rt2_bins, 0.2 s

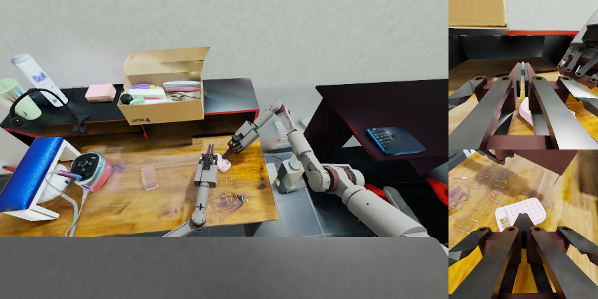R 584 -13 43, -31 63 -71, 90 44 1, 0. L 593 51 98, 99 -8 -12, -8 -100 0, 5. Base. Head 0 55. Camera 114 -3 765, 58 -1 -82, 0 -100 1

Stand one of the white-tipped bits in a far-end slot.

0 128 128 128 128 128 128 255 127 126 123 128 129 128 244 128 128 128 128 128
